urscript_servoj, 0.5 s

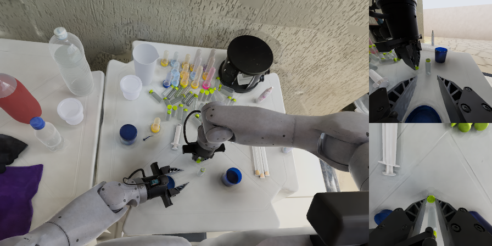R joints -31 -74 -13 -77 151 24 -66, 308 -1 27, -14 -1 -99, 5 -100 0, 17. L joints 90 -38 -30 -85 -26 -29 -21, 240 62 50, 32 -88 -34, -94 -34 0, 42. Camera 58 197 880, 41 -16 -90, -5 -99 15
servoj([-0.5472, -1.2871, -0.2186, -1.3523, 2.6278, 0.4131, -1.1434]) # right
rq_move(203) # right
servoj([1.5654, -0.6582, -0.5217, -1.4833, -0.4473, -0.5059, -0.3695]) # left
rq_move(126) # left

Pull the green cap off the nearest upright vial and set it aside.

servoj([-0.5752, -1.2936, -0.1731, -1.2449, 2.6707, 0.3355, -1.1274]) # right
rq_move(255) # right
rq_move(125) # left
